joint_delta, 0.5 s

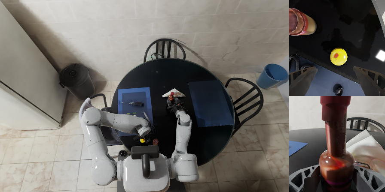R joints -81 -87 108 -75 -7 4 33, 590 -248 57, 93 27 -24, 28 -96 0, 46. L joints -12 -69 32 -118 -14 30 -57, 260 12 86, 0 0 -100, -48 88 0, 58. Camera -80 -9 1356, 48 0 -88, -5 -100 -2

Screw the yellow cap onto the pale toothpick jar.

R503495501510501489489486 L514507514493509514516501
